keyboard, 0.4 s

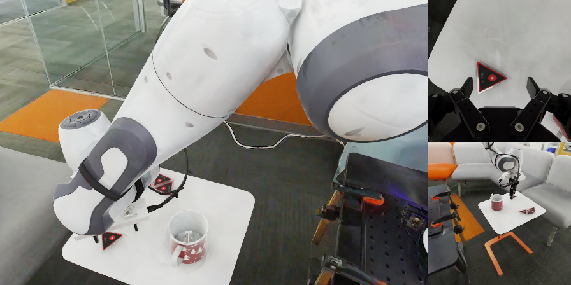R -208 613 405, 1 100 0, 93 -1 37, 88. Camera 632, 3 61 79, 100 -5 0

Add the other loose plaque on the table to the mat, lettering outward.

-
